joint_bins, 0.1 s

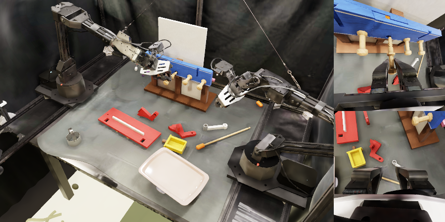R joints -17 -55 52 -1 58 0, 64 -266 214, 18 55 -82, 96 -28 2, 24. L joints 4 10 10 46 53 -117, 157 4 167, 60 -33 -73, 0 -91 41, 12. Camera -682 -461 855, 64 36 -68, 49 -87 0

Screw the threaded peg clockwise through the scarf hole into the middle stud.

128 128 128 128 128 128 105 129 128 128 128 128 128 0
